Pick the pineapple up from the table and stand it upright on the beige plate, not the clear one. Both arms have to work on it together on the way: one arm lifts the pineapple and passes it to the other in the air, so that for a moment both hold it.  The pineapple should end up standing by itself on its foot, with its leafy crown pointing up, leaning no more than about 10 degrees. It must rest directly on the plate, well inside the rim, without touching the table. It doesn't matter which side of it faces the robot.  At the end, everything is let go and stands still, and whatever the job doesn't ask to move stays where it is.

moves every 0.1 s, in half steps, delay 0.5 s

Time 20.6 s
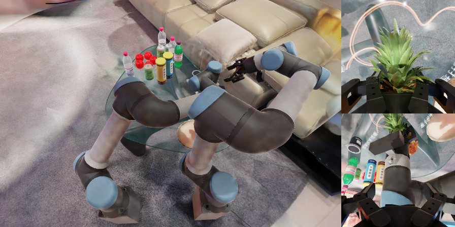C555 R569673428432568526465501406085 L554739435500600500512500401049

hold
hold
hold
L500496500497502496490
L501474498494510486490
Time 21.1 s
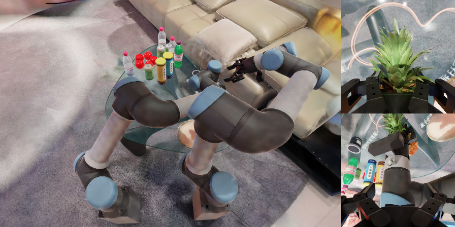C555 R569673428432568526465501406085 L554738435500600500512500401049

L503440499486520469490
L504398497482532449490
L502356496482544431490
L497320496484552417490
L493294497491558412490
L485286495499556411490
L480300495506550419490
L480340495507538435490
L484392497506524456490
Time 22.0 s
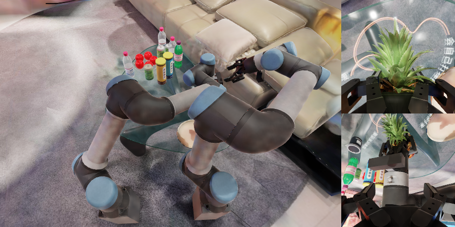C555 R569673428432568526465501406085 L555727435518598492499492400049

L487438498503514475490
L492470498502508487490
L496488500501504494490
L496496498
hold
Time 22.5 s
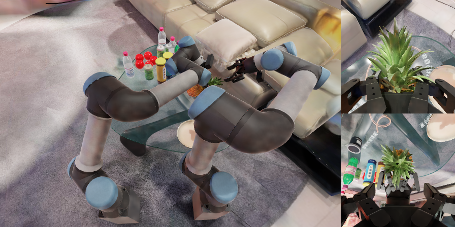C555 R569673428432568526465501406085 L554700435551584481471496404049

hold
hold
hold
hold
hold
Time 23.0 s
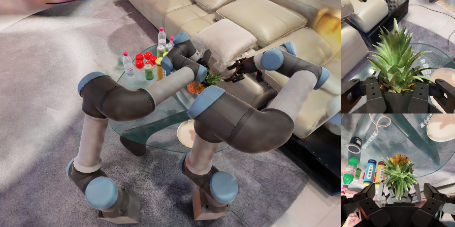C555 R569673428432568526465501406085 L553692434559578479465501406049

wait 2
R485516508
R449552524498498499500
R411586537
R400594538
R416576531
R442552519
R466530510
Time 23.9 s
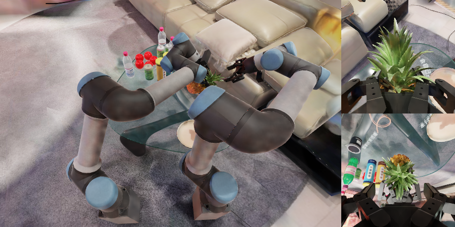C555 R568673428432569526465501406085 L553692434559577478465501406049

R482516505
R492508503
R496506500
R497504501
hold
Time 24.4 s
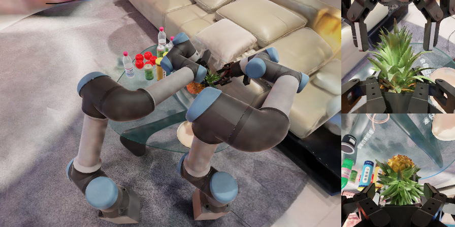C555 R557683433432569525466501406085 L553692434559578479465501406049

hold
hold
hold
hold
R501498498498498499460
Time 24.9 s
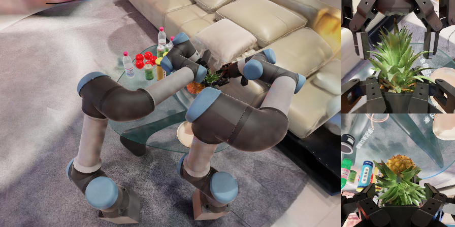C555 R555685434432569525466501406085 L553692434559578479465501406049

R501498498498498499460
R500498500498498499460
hold
R499500502500500500460
R499500502501500498460
R500500500501500498460
R500500500503500499460
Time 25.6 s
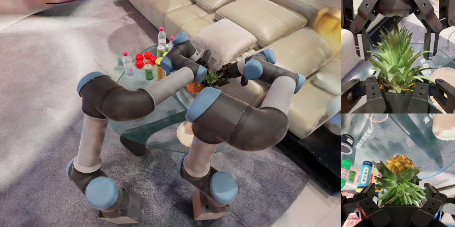C555 R555686433432569525466500406080 L553692434559578479465501406049

R500500500502500501460
hold
hold
hold
L503500499500500500537
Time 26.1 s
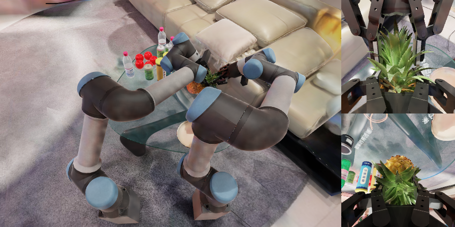C555 R555686433432569524467500406046 L552692435559578479465501406048

L501500498500500500537
L501498498500500500537
L501498498500500500537
L495490502500500500533
L487480505500500500517
L479472508
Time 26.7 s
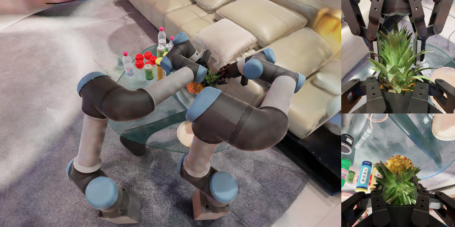C555 R555686433432569524467500406047 L552692435559578479465501406048

L472464511
L467462513
L467462513
L467462513
L466460515
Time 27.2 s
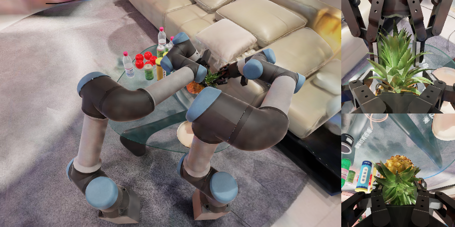C555 R555686433432569524467500406047 L552692434559578479465501406085

L466460515
L464458514
L464458514
L464460514
L472470511
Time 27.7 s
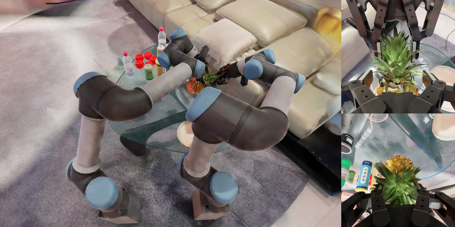C555 R555686433432569524467500406047 L549687435559578478465501406085

L480480510
L485488508
L490492506
L491496505
L493496505
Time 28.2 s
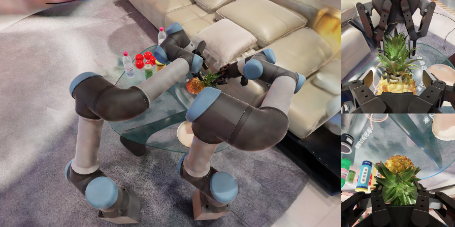C555 R555686433432569524467500406047 L544680437559578478465501406085

L494498504
L495498502
hold
hold
hold
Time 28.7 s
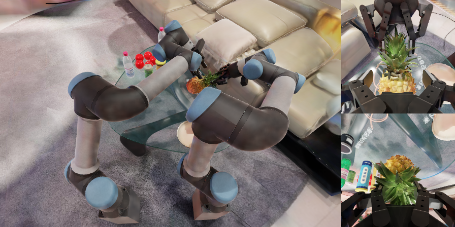C555 R555686433432569524467500406047 L543679438559578478465501406085

hold
hold
L502504501
hold
hold
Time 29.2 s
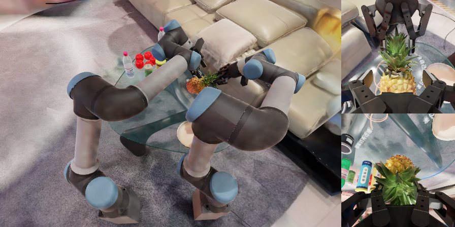C555 R555686433432569524467500406047 L542678438559578479465501406085

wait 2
R493504492498498495490
R468518469495492487490
R437536437489484472490
R406558395484474459490
R387578357479466441490
R384590325479462428490
R396596306482460418490
R416594300486462413490
R441584308492466414490
R464572330499470420490
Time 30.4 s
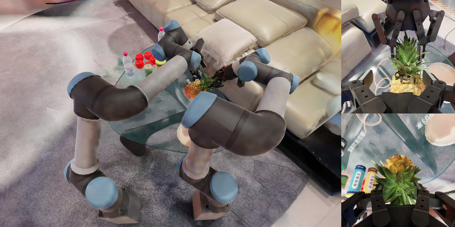C555 R551688429436574520470500404047 L542678438559578479465501406085

R482556358503476433490
R493540395505482449490
R499524433505488467490
R501514461502494481490
R501508480501496489490
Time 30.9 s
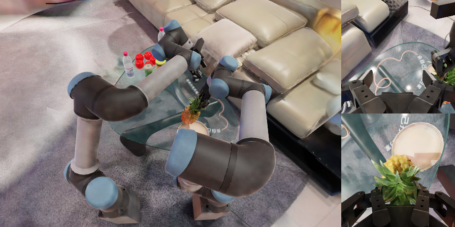C555 R534703399472596500491498400047 L542678438559578479465501406085

R499506488
R498504495
R497504496
R499504497
hold
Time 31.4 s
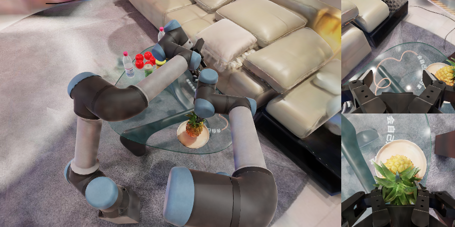C555 R533708385496600501499501400047 L542678438559578479465501406085

hold
hold
hold
hold
R497510501
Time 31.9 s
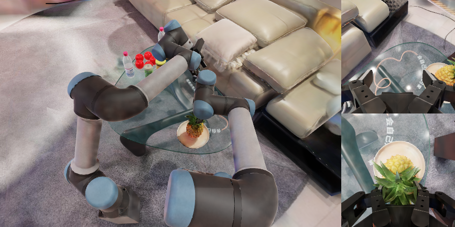C555 R533709383499600500500500400047 L542678438559578479465501406085

R495532497
R493544497
R493540497
R495530497
R496518498
R498510499
R498504499
hold
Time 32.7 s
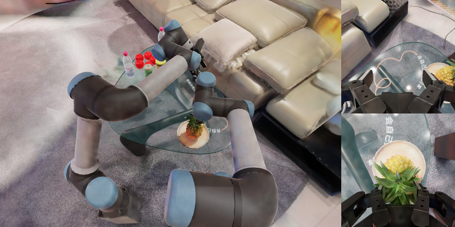C555 R532711383499600501501501400047 L542678438559578479465501406085

hold
hold
hold
hold
hold
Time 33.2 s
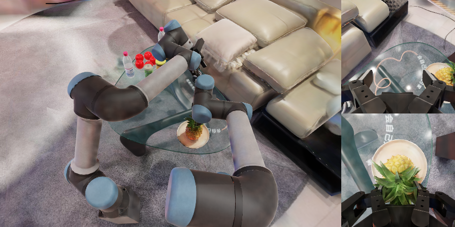C555 R532714383499600501501501400047 L542678438559578479465501406085

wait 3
R501500498497500501539
R501500498497500501539
R501498498497500501539
R499498497497500501539
R499486497497500501537
R501474498500500500522
R501460498500500500506
R502452501
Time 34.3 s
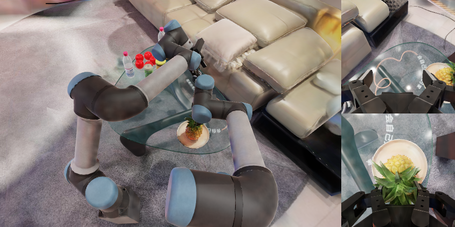C555 R532714383499600501500501400047 L542678438559578479465501406085

R502446501
R502452501
R502452501
R502450501
R502446501
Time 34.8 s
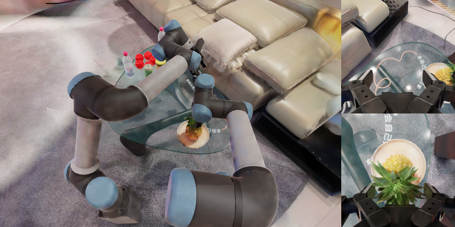C555 R531712383498600500500500400085 L542678438559578479465501406085

R501444503
R501442503
R502450501
R502462501
R502472501
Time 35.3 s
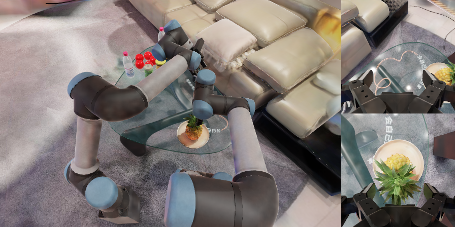C555 R531706383498600500500500400085 L542678438559578479465501406085

R502482501
R502486501
R502488501
R502488501
R502490501
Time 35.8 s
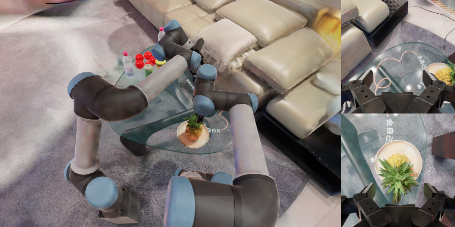C555 R531700383498600500500500400085 L542678438559578479465501406085

R502492501
R502496501
hold
hold
hold
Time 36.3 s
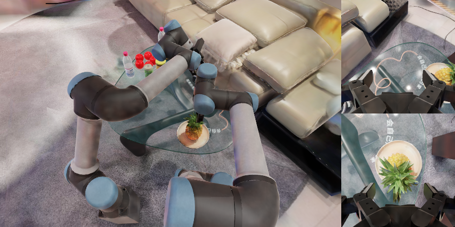C555 R531699383498600500500500400085 L542678438559578479465501406085

hold
hold
hold
hold
hold
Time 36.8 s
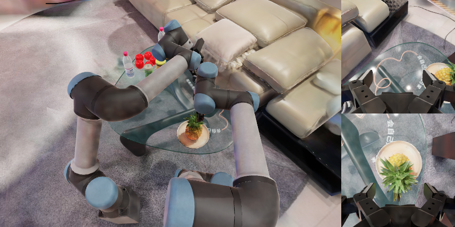C555 R532698383498600501501501400085 L542678438559578479465501406085

hold
hold
hold
hold
hold
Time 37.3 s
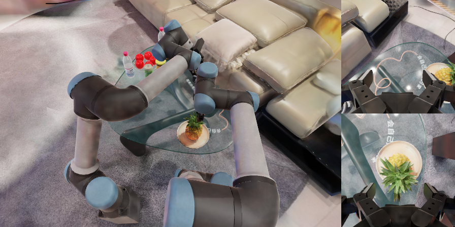C555 R532698383499600501500501400085 L542678438559578479465501406085

hold
hold
hold
hold
hold
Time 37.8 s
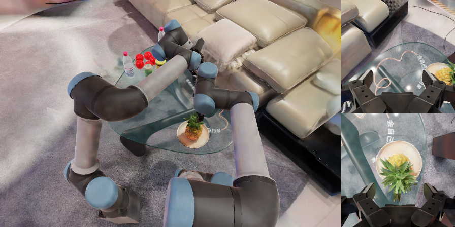C555 R532698383498600501500501400085 L542678438559578479465501406085

done
